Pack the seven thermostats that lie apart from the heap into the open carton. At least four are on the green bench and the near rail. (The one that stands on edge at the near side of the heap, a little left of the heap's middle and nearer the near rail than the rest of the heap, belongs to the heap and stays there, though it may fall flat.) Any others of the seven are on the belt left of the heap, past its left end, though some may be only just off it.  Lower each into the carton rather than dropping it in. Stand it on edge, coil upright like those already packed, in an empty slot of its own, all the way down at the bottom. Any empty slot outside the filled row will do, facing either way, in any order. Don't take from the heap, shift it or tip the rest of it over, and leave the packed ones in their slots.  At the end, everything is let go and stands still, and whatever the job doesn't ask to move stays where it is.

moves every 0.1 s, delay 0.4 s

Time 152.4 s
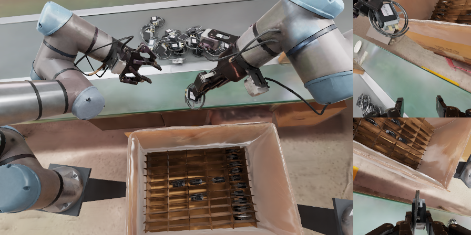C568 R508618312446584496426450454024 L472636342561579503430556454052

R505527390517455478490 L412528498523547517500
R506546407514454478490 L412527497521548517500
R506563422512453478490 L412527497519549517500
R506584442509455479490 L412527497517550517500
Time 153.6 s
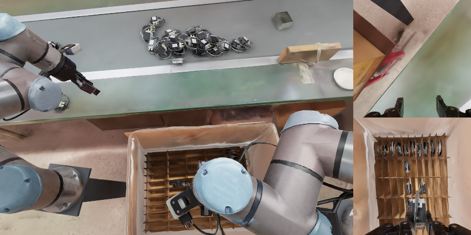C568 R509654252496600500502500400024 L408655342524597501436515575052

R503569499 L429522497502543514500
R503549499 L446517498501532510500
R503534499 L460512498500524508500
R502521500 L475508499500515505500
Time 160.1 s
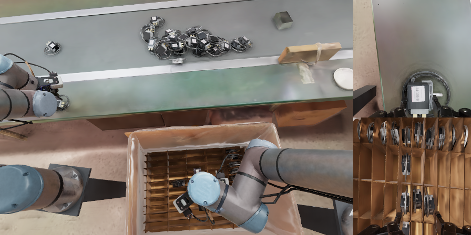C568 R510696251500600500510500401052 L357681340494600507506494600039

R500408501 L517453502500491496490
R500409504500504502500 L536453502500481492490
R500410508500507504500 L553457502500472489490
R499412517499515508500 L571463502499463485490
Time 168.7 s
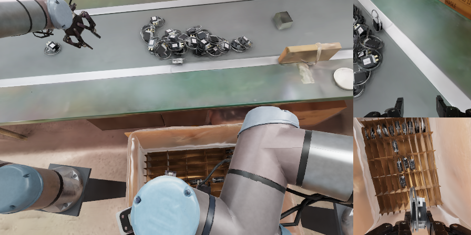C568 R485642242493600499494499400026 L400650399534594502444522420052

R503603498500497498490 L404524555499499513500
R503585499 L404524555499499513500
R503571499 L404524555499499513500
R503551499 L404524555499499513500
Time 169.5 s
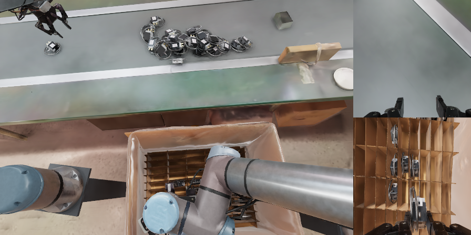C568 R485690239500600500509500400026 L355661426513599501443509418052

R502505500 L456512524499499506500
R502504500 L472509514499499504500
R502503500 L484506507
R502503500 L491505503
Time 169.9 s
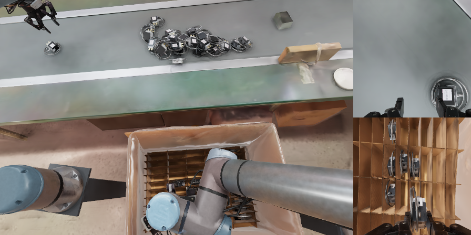C568 R485695239500600500509500400026 L337665437505600500443503418052

R501502500 L495504501
L497503500
L498503500
L499502500
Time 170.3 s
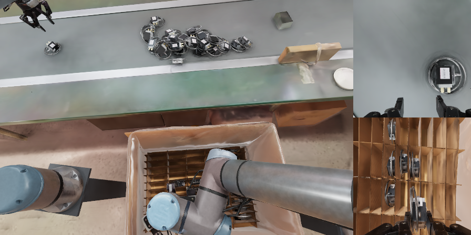C568 R485696239500600500509500400026 L329667442501600500443500418052

L499502500
hold
hold
hold
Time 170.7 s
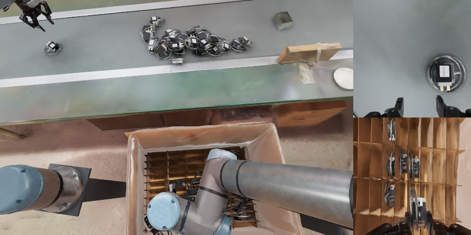C568 R486696239500600500509500400026 L328667442500600500444500417052

hold
hold
R500502500 L500500497
R499505500 L500501494
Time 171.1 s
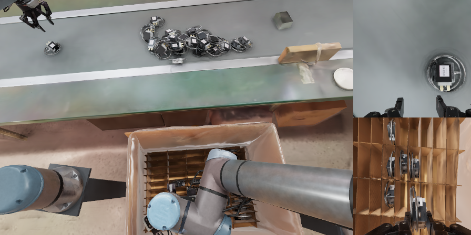C568 R486696239500600500509500400026 L328668442500600499444500417052

R499508500 L499502491
R499511500 L499502489
R499512500 L498501489
R500512500 L498502488
R500512501 L498502488
R500512503 L498502488
R500512505 L498502488
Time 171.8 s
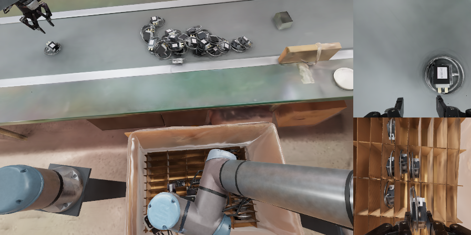C568 R486698239500600500509500400026 L327669440500600499444499417052

R499511506 L498502488
R499510505 L498502488501499500500
R499509504 L498502488
R499510502 L498502489
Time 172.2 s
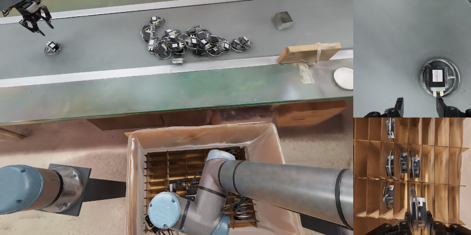C568 R486701240500600500509500400026 L327670437500600499444499417052

R500510501 L498503489
R500512500 L499504489
R500514500 L499505490
R500515500 L499506490
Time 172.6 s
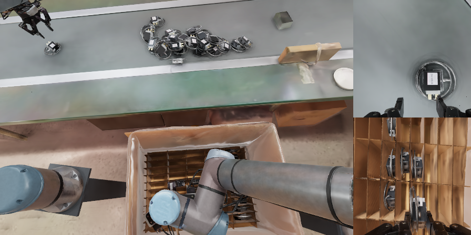C568 R486703241500600500509500400026 L326671434500600499444500417052

R500516500 L499506490
R499516500 L498506490
R499517500 L498506491
R499517500 L499507492
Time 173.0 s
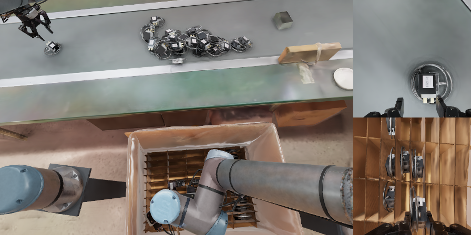C568 R486706241500600500509500400026 L326672431500600500444500417052

R500517500 L499508493
R500517500 L499509494
R500517500 L499509495
R500517500 L499510496
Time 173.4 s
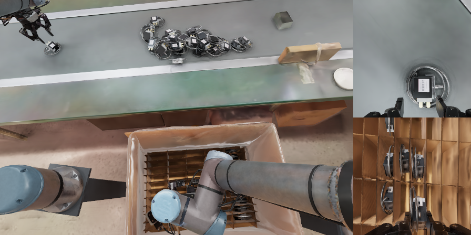C568 R486709241500600500509500400026 L325674429500600500444500417052

R500517500 L500511496
R500513500 L500509497
R500509500 L500507497
R500505500 L500504498
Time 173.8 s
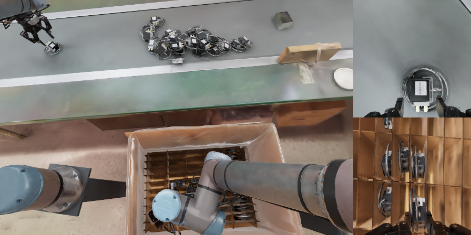C568 R486713241500600500509500400026 L325676428500600500444500417052

R500503500 L500503499
hold
hold
hold
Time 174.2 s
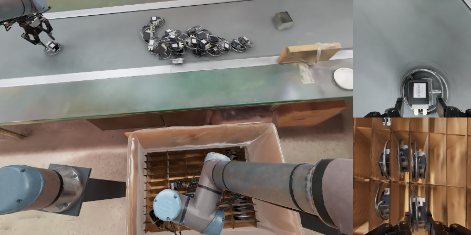C568 R486716241500600500509500400026 L325678427500600500444500417052

hold
hold
hold
hold
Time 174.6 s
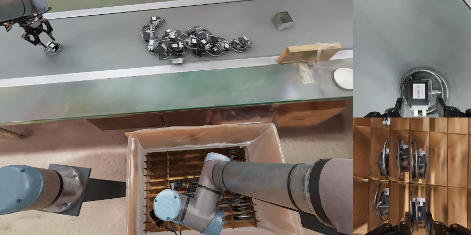C568 R486717241500600500509500400026 L325679427500600500444500417052

R500499500500500500514 L500501500501500501500
R500498500500500500510 L500503500502500502500
R500498500500500500510 L500504500502500503500
R499499500500500500510 L500504501503501504500
R499499500500500500508 L500502501503501503500
L500500501502501502500
L500499501501501501460
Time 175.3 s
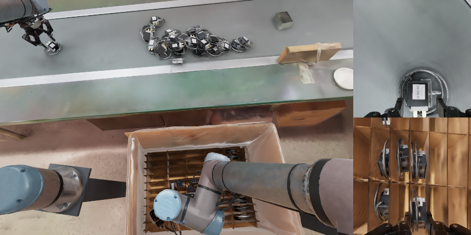C568 R486717241500600500509500400027 L325680427500600500444500417052

L501498501501500501460
R500497500 L501497501500500501460
R500494500 L501497501
R500481500 L500498501500500500460
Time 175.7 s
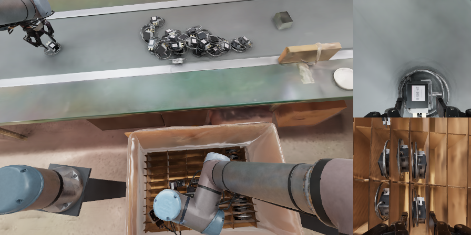C568 R486717241500600500509500400036 L325681427497600502444500417052

R501468500 L500497500500500500461
R501451500500500500516 L500496499500500500461
R502437499500500500516 L500493499500500500461
R502426499500500500516 L501482499
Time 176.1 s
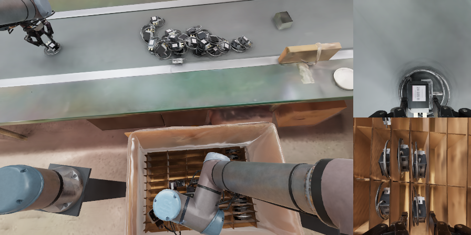C568 R485716241500600500509500400036 L325680427496600503444500417039

R502419499500500500516 L501472499
R502416499500500500506 L509461495500500498490
R502414499 L516453493
R501413499 L534455484500500495490
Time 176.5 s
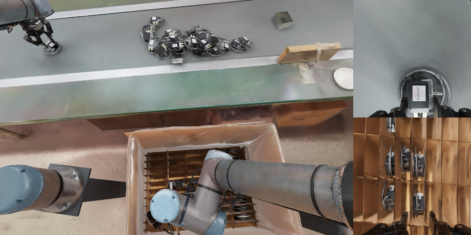C568 R485705241500600500509500400041 L325679427496600503444501417039

R501412500 L549461476500500493490
R501412500 L565469467500501490490
R501411500 L577476462500501489490
R501412503500503501500 L584480458500501488490
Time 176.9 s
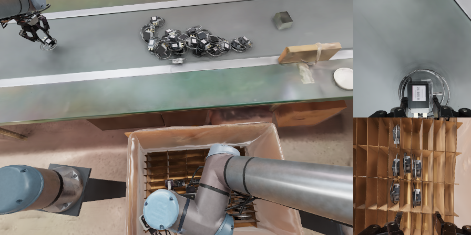C568 R485685241500600500509500400052 L327671426497600503443501418039

R501413506500505502500 L588483456500501487490
R500415514499511505500 L590484455500501487490
R499418521499516508500 L591485454500501487490
R499423531498522511500 L592485454500501487490
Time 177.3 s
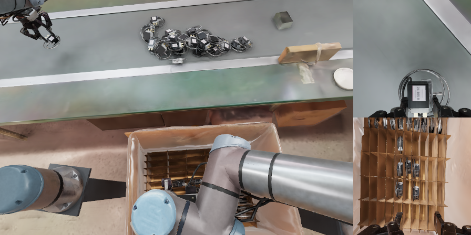C568 R485664241500600500509500400052 L341663419504600503443505418039

R499427539497527513500 L592485454500501487490
R502440549496530514500 L592485454500501487490
R505451557494531515500 L592485454500501487490
R509466567493532515500 L592485454500502487490
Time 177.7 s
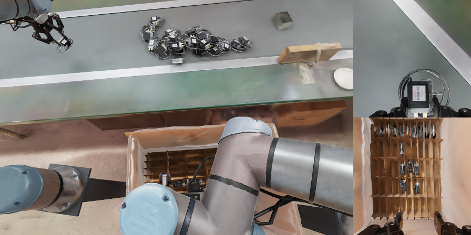C568 R485641245495600500499500400052 L365658407516599503443512418039

R513479574492532515500 L592485454500502487490
R515489580491532515500 L592485454500502487490
R517495583490532515500 L592484454501501487490
R518498585489532516500 L592484454501501487490
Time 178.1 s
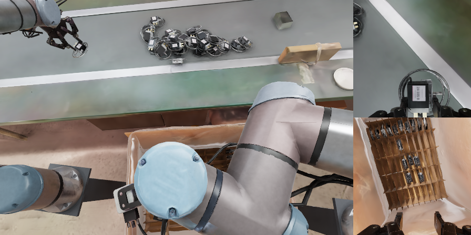C568 R485628255484599499478496403052 L385655397525597504444517419039

R519500586488532516500 L592484453501501487490
R519500586487531516500 L592484453500501487490
R520500586486531515500 L592485453500501487490
R522499585485530515500 L592485453500501487490
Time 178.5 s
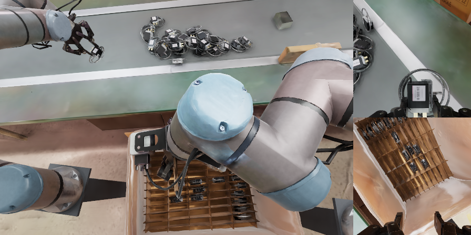C568 R488624274471596498454485413052 L407651386535593504445524420039

R525500583484530515500 L592485454500501487490
R531498580482529515500 L591484454500502487490
R537496578482529515500 L591484454501502487490
R543494575480528515500 L591484453501502487490
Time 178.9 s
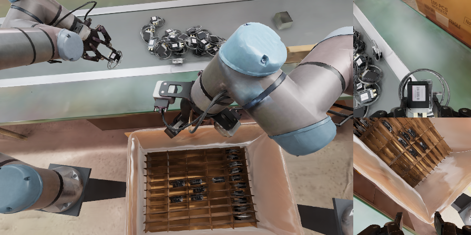C568 R493623297457590498434467432052 L432647374546589504448531421039

R547492573480527515500 L592484453501501487490
R547492570479526514500 L592484453501501487490
R546493567479524514500 L592484453500501487490
R535499557481521512500 L589486457500501488490
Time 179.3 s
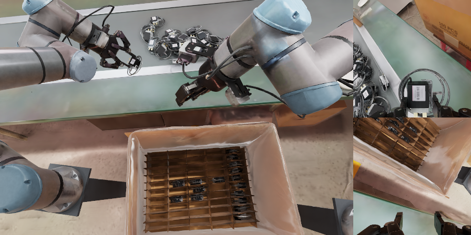C568 R501622316445583497426450456052 L454643363556583504450537422039

R524504549484517510500 L586488459500501489490
R510511534488512507500 L575491468500501491490
R499516522492508505500 L565493475500501493490
R494516513495505503500 L548496484500501495490
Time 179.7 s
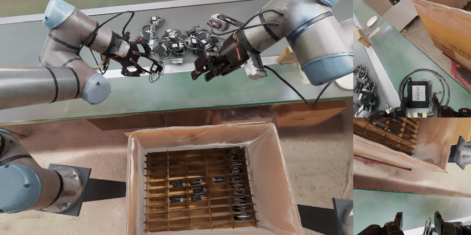C568 R512619333435576497426435481052 L476639351564576504454543423039

R492514507497503502500 L534497491500501497490
R494510503 L521499495
R496506501 L512500498
R497504500 L507501499
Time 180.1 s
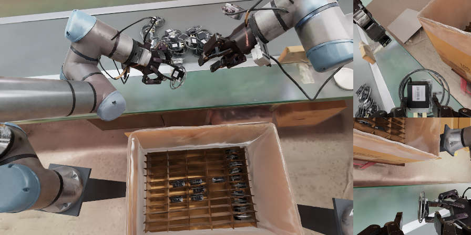C568 R514622341430571497429430495052 L494637344570572504456547423039

R499503500 L504501500
R499503500 L502501500
R499503500
R500502500
